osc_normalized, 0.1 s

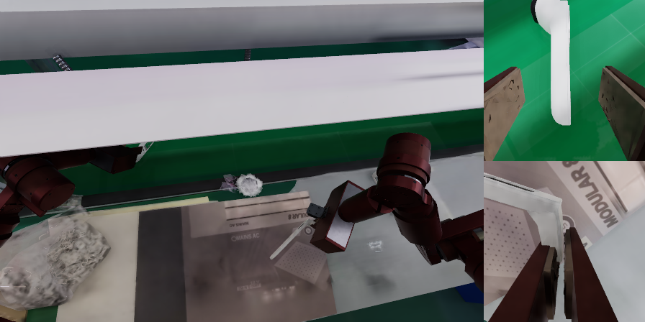R 342 -269 75, 2 4 -100, 76 -65 -1, 2. L 645 199 54, 52 -37 -77, -58 -82 0, 45. Base. Head -10 64. Camera 273 -14 655, 42 -15 -89, -17 -98 8

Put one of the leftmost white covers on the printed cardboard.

[-0.031, 0.013, -0.014, -0.020, 0.010, 0.111, 1.00, 0.000, 0.000, 0.000, 0.000, 0.000, 0.000, -0.20, 0.000, 0.000, 0.000, 0.000, 0.000]
